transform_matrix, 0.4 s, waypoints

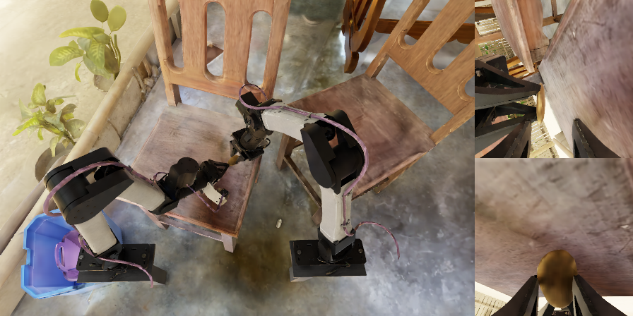R 300 -47 563, -11 44 -89, -80 -57 -18, 25. L 260 -4 563, 57 -69 -45, -12 48 -87, 30. Camera -134 -44 1367, 47 -1 -88, -2 -100 0
right matrix: 0.583 -0.805 -0.112 0.300 -0.697 -0.566 0.439 -0.047 -0.417 -0.178 -0.891 0.563; gripper: 0.025
left matrix: -0.815 -0.115 0.567 0.260 -0.546 0.480 -0.687 -0.004 -0.193 -0.870 -0.454 0.563; gripper: 0.030

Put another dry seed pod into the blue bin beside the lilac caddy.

right gripper: 0.020
left matrix: -0.799 -0.111 0.591 0.272 -0.570 0.454 -0.685 -0.016 -0.193 -0.884 -0.426 0.566
